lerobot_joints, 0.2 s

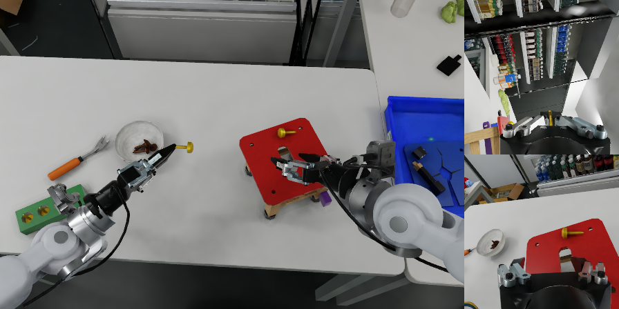R joints 28 27 -77 116 120 -15 22, 530 -76 184, 56 56 -61, 39 -83 -41, 75. L joints 43 -19 23 -108 -137 4 33, 509 158 234, 68 -71 18, -26 0 97, 5. Camera 167 14 896, 45 3 -89, 7 -100 0
{"right_j1.pos": 28.4, "right_j2.pos": 27.5, "right_j3.pos": -77.1, "right_j4.pos": 116.2, "right_j5.pos": 120.4, "right_j6.pos": -15.1, "right_j7.pos": 21.7, "right_grip.pos": 84, "left_j1.pos": 42.6, "left_j2.pos": -18.6, "left_j3.pos": 23.1, "left_j4.pos": -108.1, "left_j5.pos": -136.7, "left_j6.pos": 3.6, "left_j7.pos": 33.1, "left_grip.pos": 6}

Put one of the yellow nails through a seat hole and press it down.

{"right_j1.pos": 31.7, "right_j2.pos": 28.2, "right_j3.pos": -77.8, "right_j4.pos": 115.8, "right_j5.pos": 118.7, "right_j6.pos": -21.4, "right_j7.pos": 27.1, "right_grip.pos": 90, "left_j1.pos": 42.6, "left_j2.pos": -18.6, "left_j3.pos": 23.1, "left_j4.pos": -108.1, "left_j5.pos": -136.7, "left_j6.pos": 3.6, "left_j7.pos": 33.1, "left_grip.pos": 0}
